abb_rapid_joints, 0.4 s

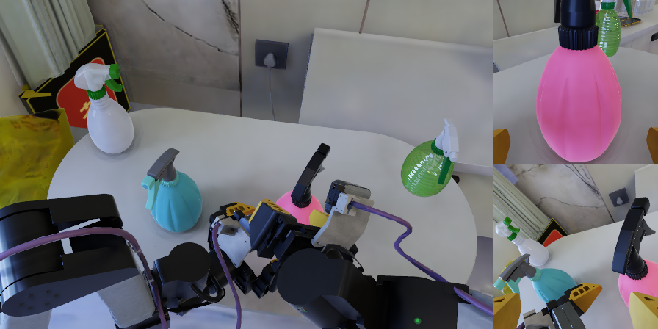R joints 78 59 42 -16 53 61, 188 -63 240, 89 32 -33, 12 -85 -52, 71. L joints -63 113 23 81 -15 -2, 227 -36 82, 67 -72 -17, -73 -68 0, 92. Camera -107 -22 819, 53 3 -85, 6 -100 0
T_ROB_R: MoveAbsJ [77.9,58.8,41.7,-16.3,52.9,61.1], vmax, fine, tool0;
T_ROB_R: g_MoveTo 71.3;
T_ROB_L: MoveAbsJ [-62.7,113.5,22.7,80.8,-15.3,-2.4], vmax, fine, tool0;
T_ROB_L: g_MoveTo 91.9;

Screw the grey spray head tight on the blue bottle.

T_ROB_R: MoveAbsJ [87.4,47.3,22.8,13.4,59.5,45.1], vmax, fine, tool0;
T_ROB_R: g_MoveTo 82.9;
T_ROB_L: MoveAbsJ [-57.8,91.9,23.8,48.9,-8.8,4.9], vmax, fine, tool0;
T_ROB_L: g_MoveTo 76.5;
